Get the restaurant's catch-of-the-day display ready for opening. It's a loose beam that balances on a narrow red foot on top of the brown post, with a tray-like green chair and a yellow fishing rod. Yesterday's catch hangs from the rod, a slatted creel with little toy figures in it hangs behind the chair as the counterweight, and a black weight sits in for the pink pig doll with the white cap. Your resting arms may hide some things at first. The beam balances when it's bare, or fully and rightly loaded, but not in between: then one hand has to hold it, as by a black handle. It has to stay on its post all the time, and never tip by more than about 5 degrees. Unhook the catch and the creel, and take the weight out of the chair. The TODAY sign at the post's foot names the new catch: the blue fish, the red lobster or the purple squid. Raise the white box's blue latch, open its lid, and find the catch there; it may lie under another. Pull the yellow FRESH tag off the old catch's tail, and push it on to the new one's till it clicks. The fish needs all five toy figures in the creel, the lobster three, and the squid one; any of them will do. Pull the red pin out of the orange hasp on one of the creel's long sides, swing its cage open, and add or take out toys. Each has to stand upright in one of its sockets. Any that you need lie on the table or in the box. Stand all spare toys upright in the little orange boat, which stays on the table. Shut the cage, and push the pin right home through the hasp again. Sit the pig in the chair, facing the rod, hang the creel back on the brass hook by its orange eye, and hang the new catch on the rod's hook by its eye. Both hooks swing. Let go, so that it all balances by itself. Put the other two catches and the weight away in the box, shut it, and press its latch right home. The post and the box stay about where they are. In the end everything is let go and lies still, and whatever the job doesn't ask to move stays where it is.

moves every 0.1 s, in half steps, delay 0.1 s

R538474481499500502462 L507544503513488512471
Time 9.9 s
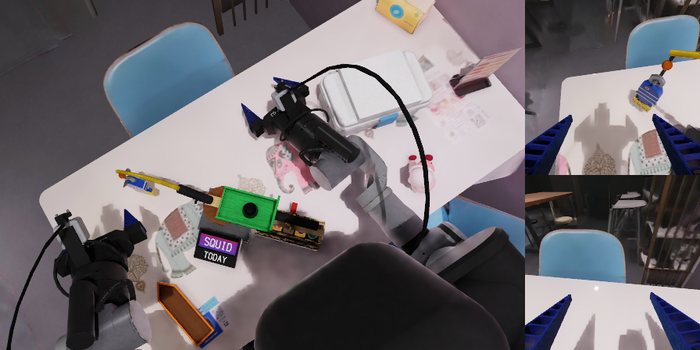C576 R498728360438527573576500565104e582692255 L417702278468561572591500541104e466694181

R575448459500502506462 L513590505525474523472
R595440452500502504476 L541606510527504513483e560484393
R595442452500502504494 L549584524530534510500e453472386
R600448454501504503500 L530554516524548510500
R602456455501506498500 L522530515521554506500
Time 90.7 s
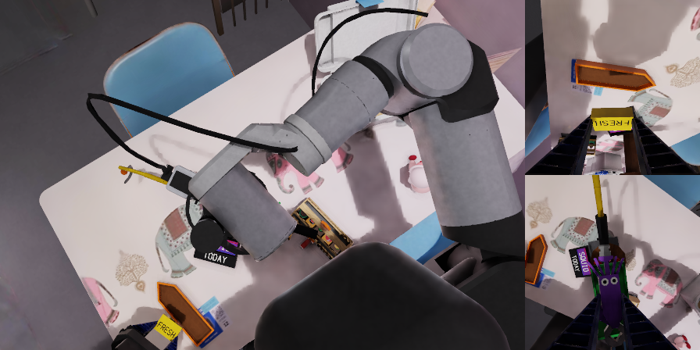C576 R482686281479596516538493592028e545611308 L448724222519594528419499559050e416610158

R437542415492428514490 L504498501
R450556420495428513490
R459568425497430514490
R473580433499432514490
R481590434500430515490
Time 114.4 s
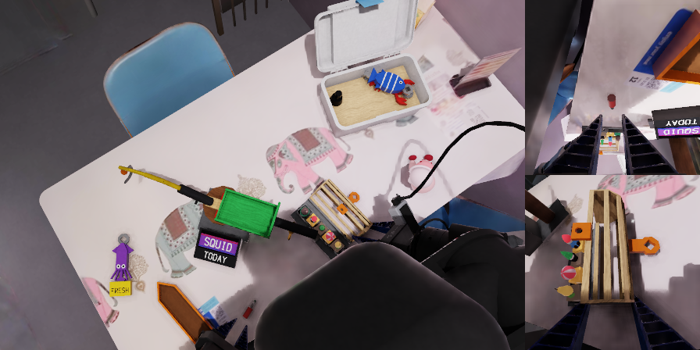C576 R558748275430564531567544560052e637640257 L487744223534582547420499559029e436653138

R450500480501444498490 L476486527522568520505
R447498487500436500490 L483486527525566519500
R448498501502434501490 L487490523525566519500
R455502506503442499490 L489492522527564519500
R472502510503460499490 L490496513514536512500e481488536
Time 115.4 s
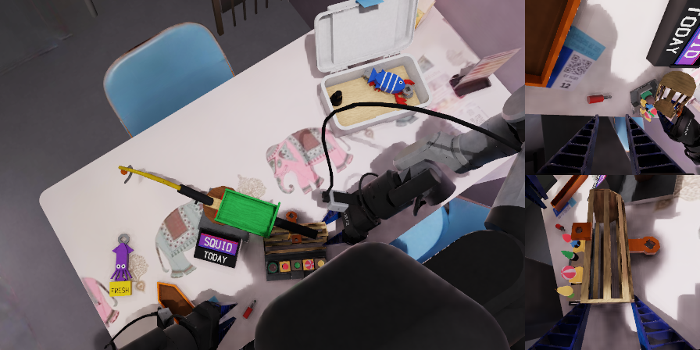C576 R534748272433563462491544589052e606639303 L483740231552579532517453587036e413642169

R466502504500466500490e442506526 L496496509530562523500
R483502504501480498490e477508508 L498498506527560524500
R491500507 L500496506527562524500
L502494505528564522500
L499496504528562522500e500508522
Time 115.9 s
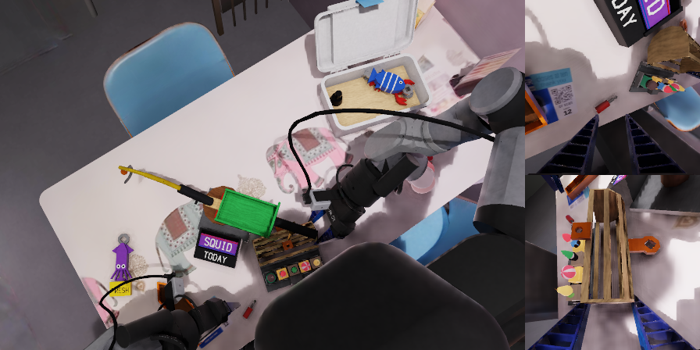C576 R529748272442564450474544586052e597640308 L483739232551583523569445547036e411642178

L499498502526562521500e501510520
Re519508490 L503496503524562520500
Re522510489 L504496506524564520500
L507498505524566520500
L512498509524566520500
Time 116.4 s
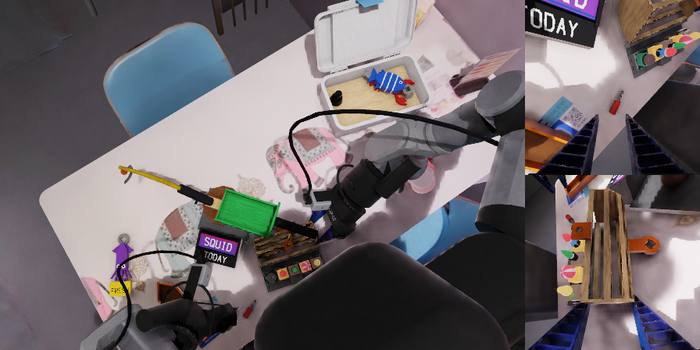C576 R529748272441564450475544586052e599641306 L483739232545588514589457487036e411644185

L514498512523566518500
L522498520524566516500
Re518510488 L529500525524566516500e517528554
Re520510488 L543500532525566514500e526536564
L553502540525564514500
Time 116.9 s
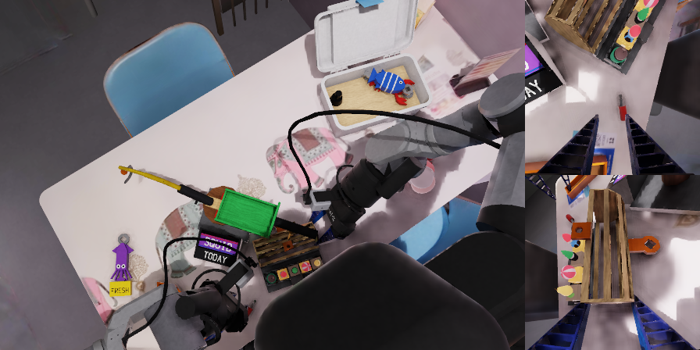C576 R529748272442564450474544586052e600641306 L489740237537592508567479429036e414648199

L561504548526566515500
L569506553529566514500
L540504533516536509500
L509502510503508503500
L494500504
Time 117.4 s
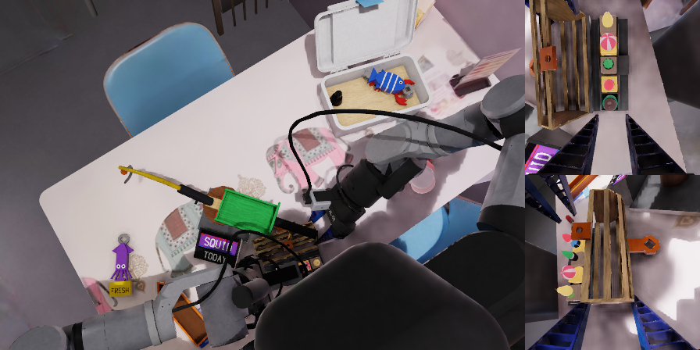C576 R529748272441564450475544586052e601642305 L502741246533594510529500404036e423655217

hold
hold
hold
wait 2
L506518502
L513534505
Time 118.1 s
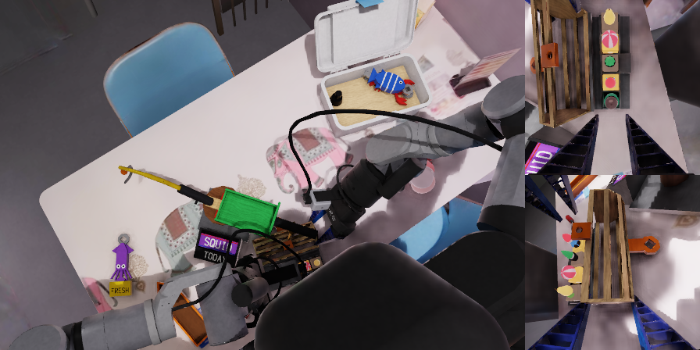C576 R529748272441564450475544586052e601642305 L502741247532594510529500404036e424655218

L519544501499498497500
L518544503499496497500
L512526498498498499473
L505508498498500499473
L501502498500500500485
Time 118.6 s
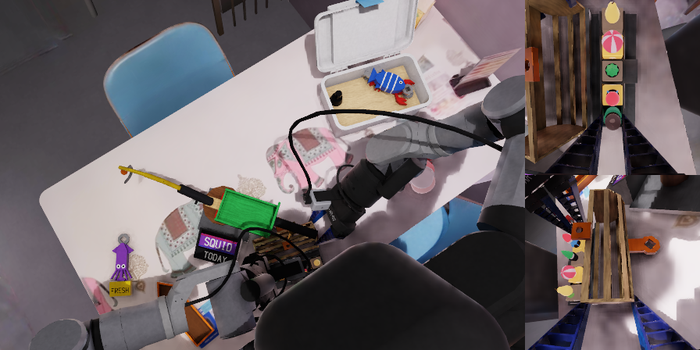C576 R529748272441564450475544586052e601642305 L505749248533594510530500405024e427660218

L501502498500500500488
L501502498500500500488
L501502496498500499488
L501502496
hold
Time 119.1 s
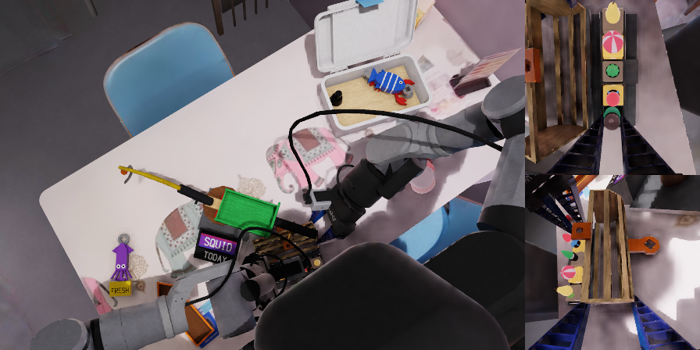C576 R529748272441564450475544586052e601642305 L505749248533594510530500405022e427660218

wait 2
L501476498
L501450498
L447450498494482500490
L393468492485464500490
L367484494488468502490
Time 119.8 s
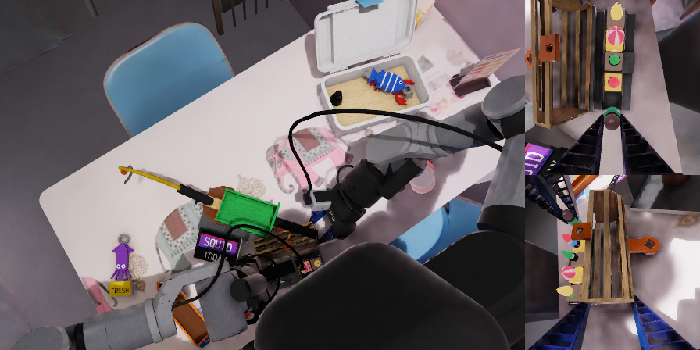C576 R529748272441564450474544586052e601642305 L498743246532594508539494408022e422654215

L371490498498480499490e448448408
L369488495502482501490e458448401
L368484490505482504490
L371486489509480506490
L370494485511476504490
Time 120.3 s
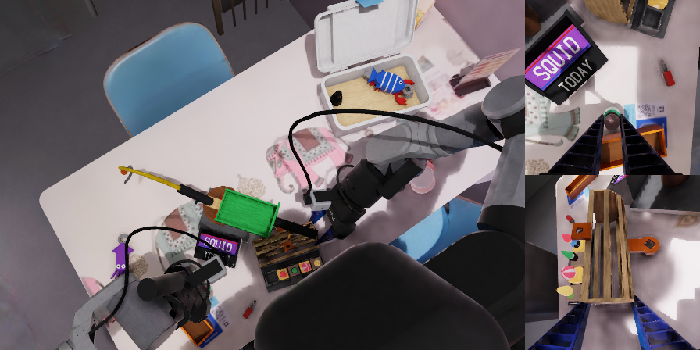C576 R529748272441564450475544586052e601642305 L464740243529595512556494417022e410640192

L392516485510478502490
L415536487511480500490
L458524492504488500490
L485508494
L500496504e500506494
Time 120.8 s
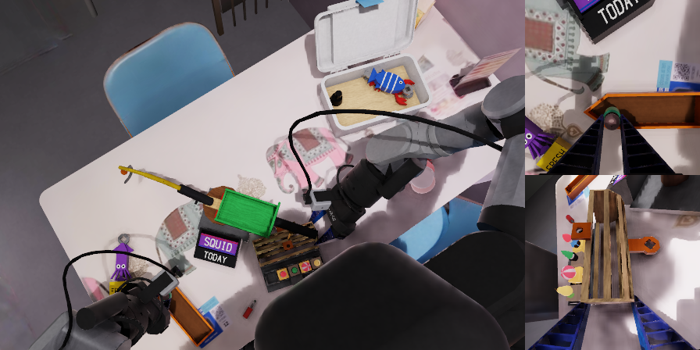C576 R529748272441564450475544586052e601642305 L443744239525594522568499426022e409633179

L500496506
L500498504
L500498504
L500496504
L500498504
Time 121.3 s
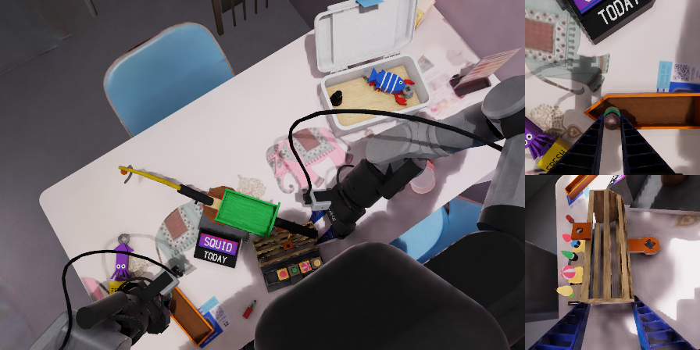C576 R529748272441564450475544586052e601642305 L443744239525594522568499426022e409634178

hold
hold
hold
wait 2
L499508497503498499490
L497518497503496497490
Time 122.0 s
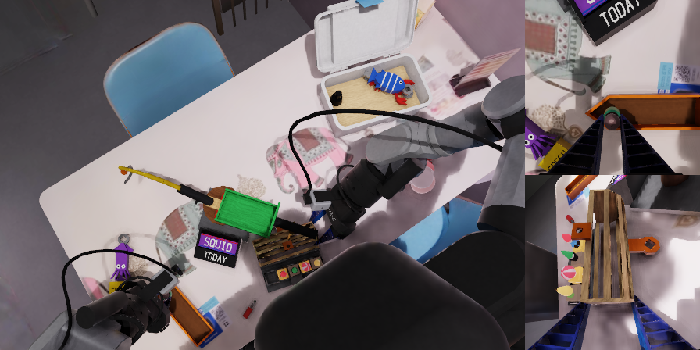C576 R529748272441564450475544586052e601642305 L443744240526594523568500426022e409634178

L495524496502496494490
L495524496502496494490
L495514496501496498514
L499506497500498500511
L500502500500500500507
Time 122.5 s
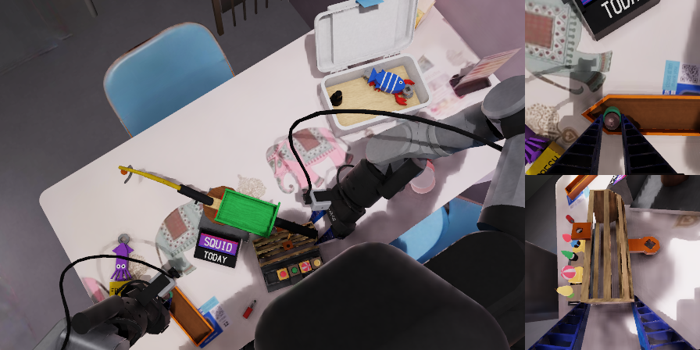C576 R529748272441564450475544586052e601642305 L443748239528593526570499428028e410636177

L502500501
hold
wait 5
L493482495
L489464489
L486454488
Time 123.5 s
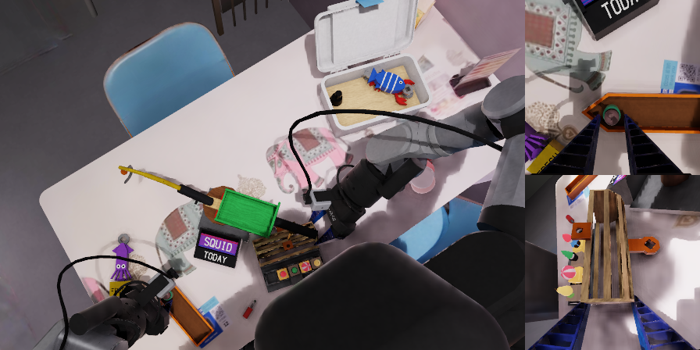C576 R529748272441564450475544586052e601642305 L442746238528593525570499429032e410634177

L489452489
L545460501501506496500
L605468512504510491500
L638484516509516484500
L636498516509518484500
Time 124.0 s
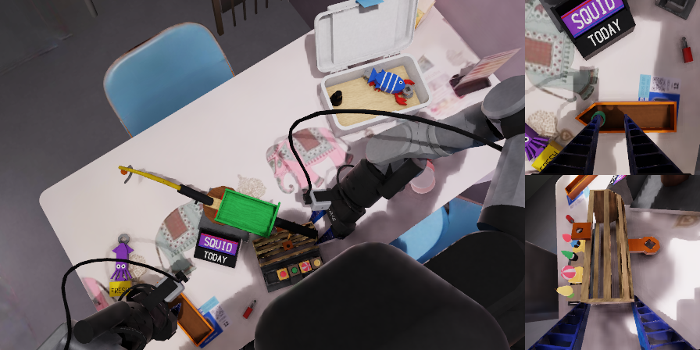C576 R529748272441564450475544586052e601642305 L453737238532591526567498426032e410631175

L635508513509518484500
L633512512509518482500e514586523
L631512518514524480500e522588520
L628510523521528480500
L624514530526530478500
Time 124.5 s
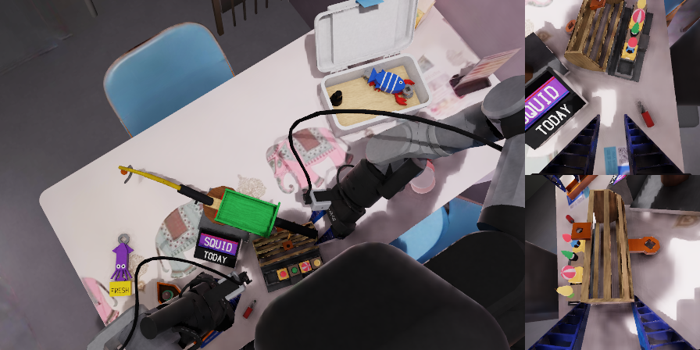C576 R529748272441564450475544586052e601642305 L488739244551581528550498414032e413649183

L624518528529534477500
L568514514516520487500
L516506504503504497500
L495502502
hold
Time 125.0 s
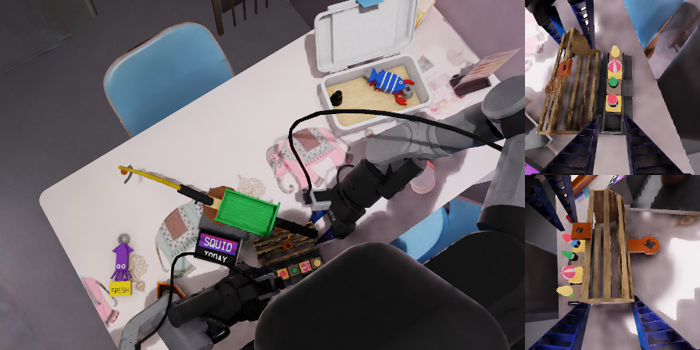C576 R529748272441564450475544586052e601642305 L507741248565570529535506406032e418660190

hold
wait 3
L514514501
L528530505500496500500
L531536508
L528534511
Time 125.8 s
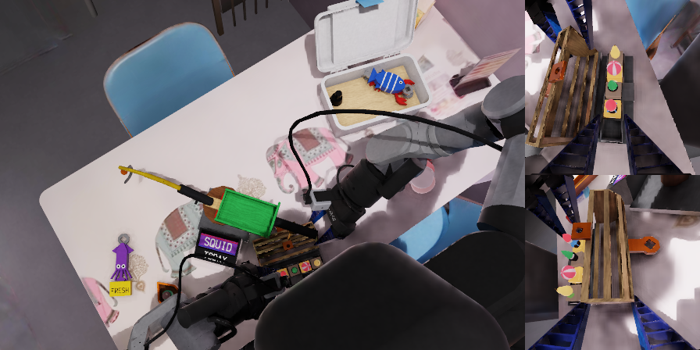C576 R529748272441564450475544586052e601642305 L510745249565570530536507407032e420664189

L516520509500500500477
L504508501500500500477
L498504499499500502486
L498504499499500502487
L498502499500500500487
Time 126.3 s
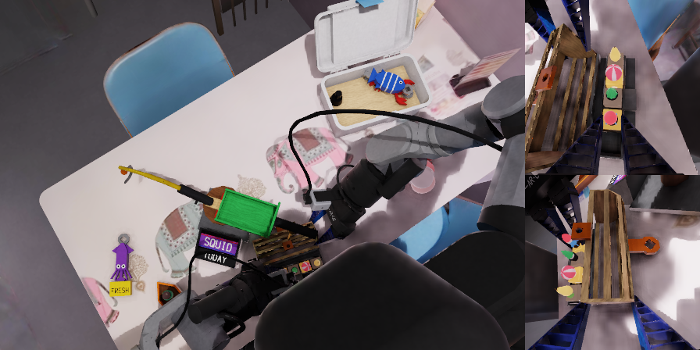C576 R529748272441564450475544586052e601642305 L513748250565570530536507407024e423669191

hold
hold
hold
hold
L498478499
L498452499
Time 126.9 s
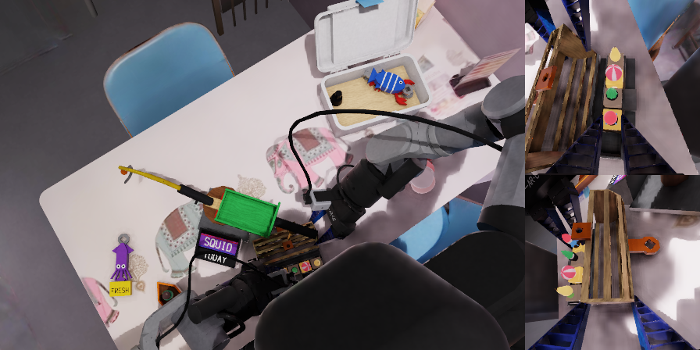C576 R529748272441564450475544586052e601642305 L513748250565570530536506407024e423668188

L456458491500476500490
R503502503 L411478480500452500490
R504502501 L389494464498444499490
L400484469501444496490
L396488469501444498490
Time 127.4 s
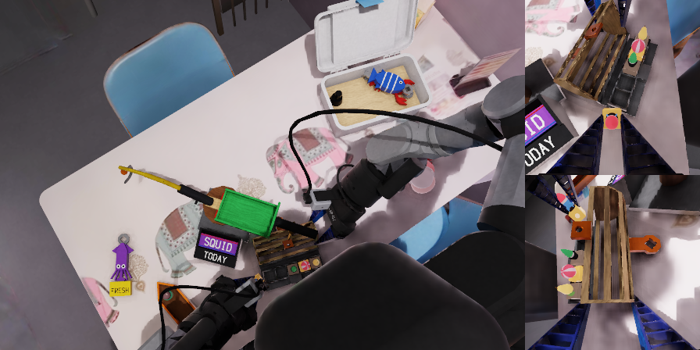C576 R529748272441564450475544586052e601642305 L494742246550571549565507424023e422661167

L395486471501444496490
L395488471501442498490
L393488470501442498490
L393488472501442498490
L390488473500442500490
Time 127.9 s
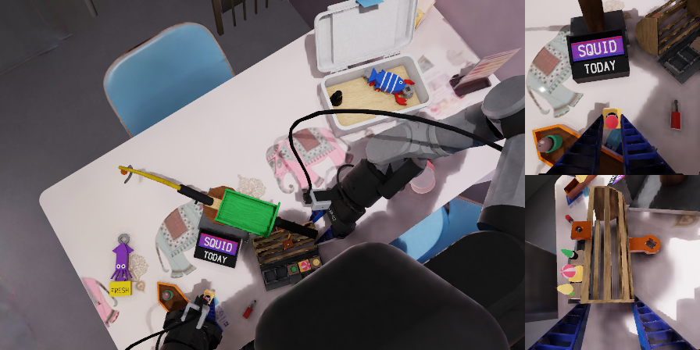C576 R529748272441564450475544586052e601642305 L465741238519571568594506467023e433652140

L414504478501454498490
L436520483503468499490
L464516492502484501490
L489504500
L500496506
